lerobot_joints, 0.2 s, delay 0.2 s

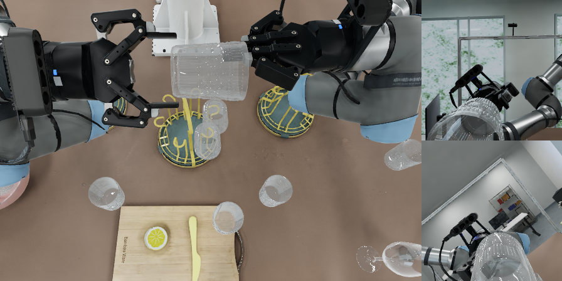R joints 58 -33 59 34 126 85, 595 -24 514, 1 100 0, 78 -1 -63, 88. L joints -57 -139 -71 -209 -123 -44, 565 52 518, 5 -100 0, -100 -5 0, 8. Camera 834 -16 815, -40 9 -91, 7 100 7
{"right_j1.pos": 57.8, "right_j2.pos": -33.3, "right_j3.pos": 58.9, "right_j4.pos": 34.5, "right_j5.pos": 126.4, "right_j6.pos": 84.6, "right_grip.pos": 100, "left_j1.pos": -57.1, "left_j2.pos": -139.3, "left_j3.pos": -71.1, "left_j4.pos": -208.8, "left_j5.pos": -123.1, "left_j6.pos": -44.4, "left_grip.pos": 9}

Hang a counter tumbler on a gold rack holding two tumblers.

{"right_j1.pos": 57.4, "right_j2.pos": -32.7, "right_j3.pos": 58.7, "right_j4.pos": 33.8, "right_j5.pos": 126.2, "right_j6.pos": 84.2, "right_grip.pos": 30, "left_j1.pos": -57.1, "left_j2.pos": -139.3, "left_j3.pos": -71.0, "left_j4.pos": -208.8, "left_j5.pos": -123.1, "left_j6.pos": -44.4, "left_grip.pos": 5}
